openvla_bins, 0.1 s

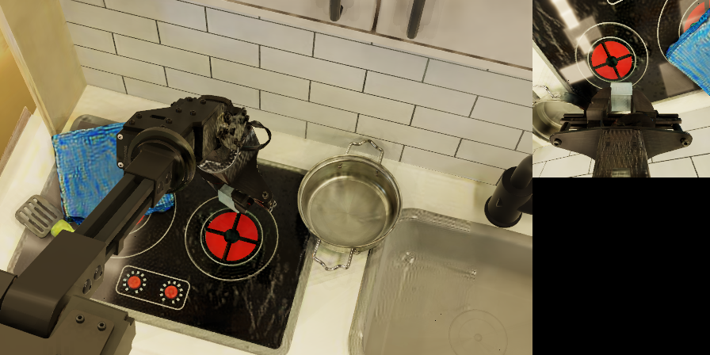R -29 9 832, 15 32 94, -79 -54 30, 24. Camera 795, 0 -46 -89

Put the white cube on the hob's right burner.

127 133 129 129 128 128 0
